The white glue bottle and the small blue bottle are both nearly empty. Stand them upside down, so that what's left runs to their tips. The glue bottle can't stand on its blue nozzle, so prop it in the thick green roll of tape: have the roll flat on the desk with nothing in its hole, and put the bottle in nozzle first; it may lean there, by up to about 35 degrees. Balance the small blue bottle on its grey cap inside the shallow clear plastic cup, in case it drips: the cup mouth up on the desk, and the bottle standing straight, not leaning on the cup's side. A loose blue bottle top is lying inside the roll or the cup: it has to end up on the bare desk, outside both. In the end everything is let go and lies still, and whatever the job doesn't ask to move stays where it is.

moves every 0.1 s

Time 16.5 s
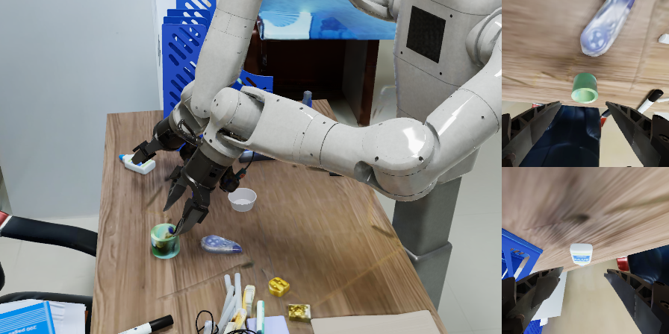C533 R437696568438570536449499414073e506581564 L462692498446583483530500405078e564634466

R494528512501500500495
R494526510
R495520506
R496517506
R498511504
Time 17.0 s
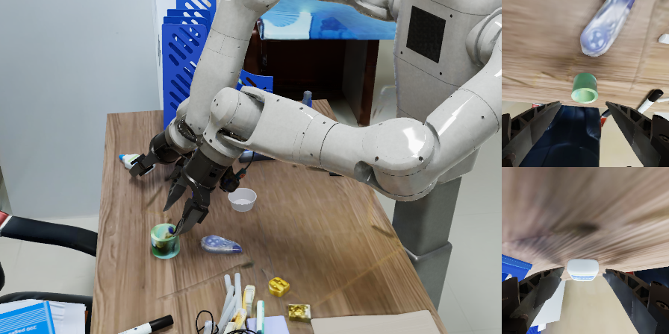C533 R434706571438569537449500414071e504590564 L462692498446583483530500405078e564634466

R499507503
R500504502500500500464
R500502501500500500464
R501501502500500499478
R501501502500500500491
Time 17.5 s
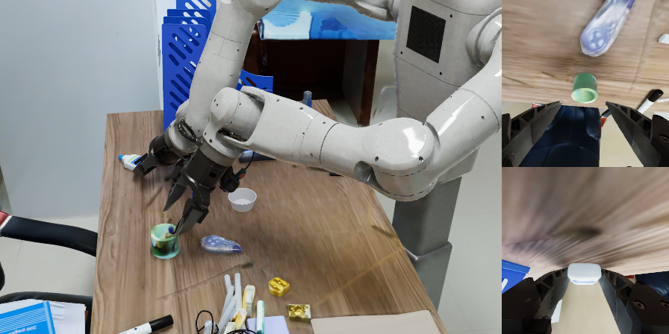C533 R434707571438569537449500414044e504592564 L462692498446583483530500405078e564634466

R501500502500500500491
R501501501500500500491
R501492501
R501484501
R499475501
